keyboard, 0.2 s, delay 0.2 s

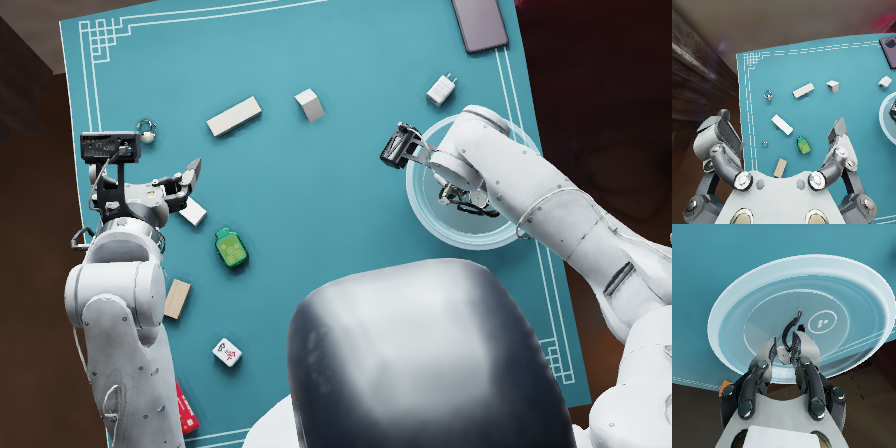R 199 1349 302, 5 100 3, 51 -5 86, 20. L -253 1111 276, -1 61 79, 100 -3 4, 121. Camera 1380, 0 99 17, 100 0 0

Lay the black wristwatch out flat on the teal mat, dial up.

R> f4 w1 x3
